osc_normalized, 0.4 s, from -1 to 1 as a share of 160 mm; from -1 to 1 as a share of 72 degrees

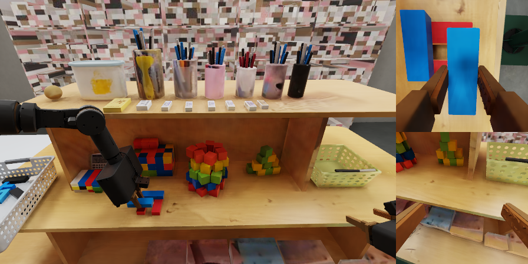R 437 -375 111, 85 24 -47, 26 -96 0, 72. L 531 185 52, 0 -28 -96, -100 -2 1, 23. Base. Camera 132 -3 482, 89 3 -45, 3 -100 -1

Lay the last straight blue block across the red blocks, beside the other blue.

[0.000, 0.000, 0.000, 0.000, 0.000, 0.000, -1.00, 0.012, -0.126, -0.064, -0.004, -0.001, -0.001, 0.50, 0.000, 0.000, 0.000]
